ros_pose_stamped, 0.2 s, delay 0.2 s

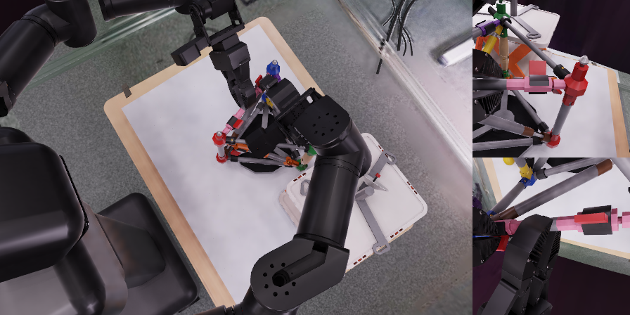R 542 111 252, 10 74 -67, -27 67 70, 0. L 480 99 228, -7 -75 -66, -27 65 -71, 14. Camera 270 -193 1102, 13 21 -97, 85 -53 0
right_pose: {position: {x: 0.5423, y: 0.1106, z: 0.2518}, orientation: {x: -0.103, y: 0.908, z: 0.395, w: 0.100}}
right_gripper: {position: 0.0000}
left_pose: {position: {x: 0.4803, y: 0.0995, z: 0.2276}, orientation: {x: 0.108, y: -0.904, z: 0.405, w: 0.087}}
left_gripper: {position: 0.0139}

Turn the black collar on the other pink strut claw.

right_pose: {position: {x: 0.5372, y: 0.1214, z: 0.2506}, orientation: {x: -0.103, y: 0.905, z: 0.400, w: 0.099}}
left_gripper: {position: 0.0000}
